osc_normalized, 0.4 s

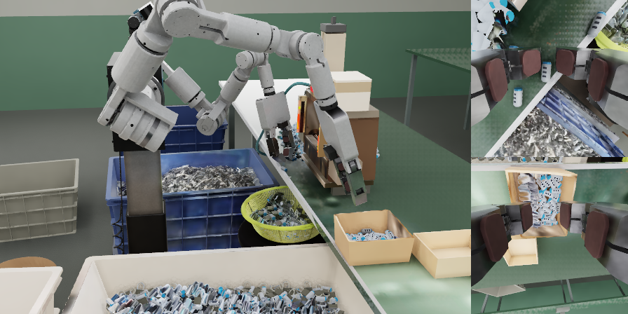R 597 -516 176, 35 8 -93, -1 100 8, 51. L 572 209 12, 22 -15 -96, -76 -64 -7, 16. Camera 84 -1769 769, 13 93 -34, 99 -14 0

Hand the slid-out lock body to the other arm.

[0.000, 0.000, 0.000, 0.000, 0.000, 0.000, 0.00, 0.002, -0.003, -0.018, -0.001, -0.002, 0.004, 0.67]
